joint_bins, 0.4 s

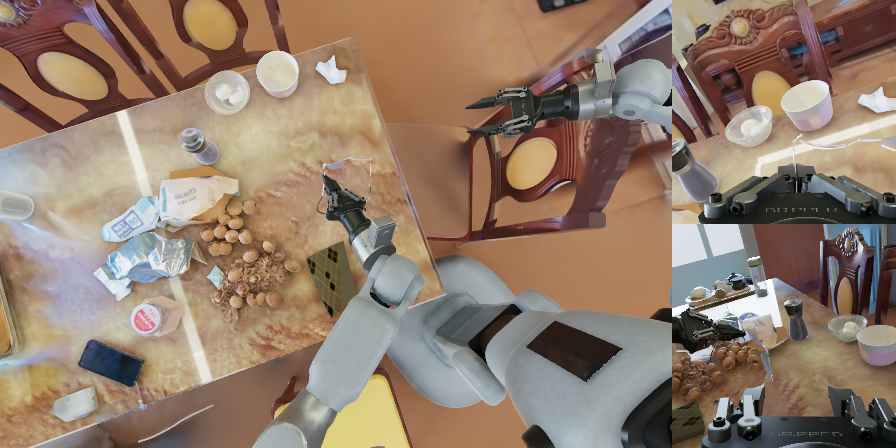R joints -150 0 97 114 82 -10 -27, 472 -217 298, 57 74 -36, 73 -66 -19, 54. L joints -6 -41 68 -117 -84 22 -59, 590 88 217, 88 -15 -45, -34 -86 -37, 2. Camera 427 191 1102, 7 -6 -100, -65 -76 0

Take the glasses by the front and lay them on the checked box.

124 112 125 121 133 139 128 133 120 133 139 123 142 124 134 0
